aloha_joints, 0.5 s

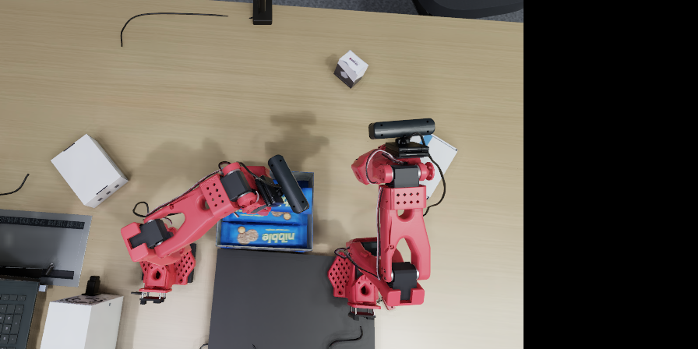R joints -8 -31 11 87 -64, 185 -174 159, 39 4 -92, -48 86 -16, 44. L joints 59 -3 -12 90 -119, 109 -1 143, 14 -23 -96, 99 1 14, 35. Camera 3 -3 700, 25 2 -97, 7 -100 0
[1.033, -0.057, -0.216, 1.568, -2.079, 0.31, -0.139, -0.543, 0.190, 1.519, -1.121, 0.38]

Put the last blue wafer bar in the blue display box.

[1.002, -0.034, -0.082, 1.447, -2.100, 0.44, -0.139, -0.543, 0.190, 1.519, -1.121, 0.37]
